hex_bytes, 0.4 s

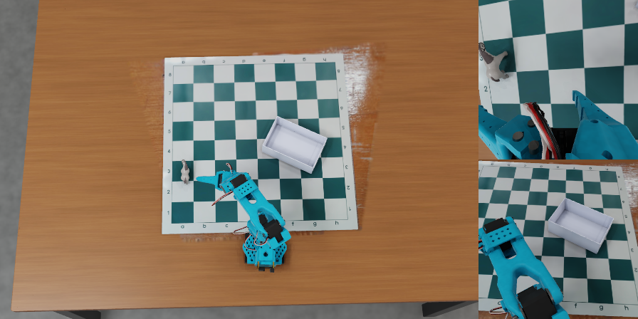R -35 1556 485, -17 94 29, 98 19 -4, 85. Camera 1629, 0 94 33, 100 0 0

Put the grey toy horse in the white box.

8B15128926CF5F87B6813
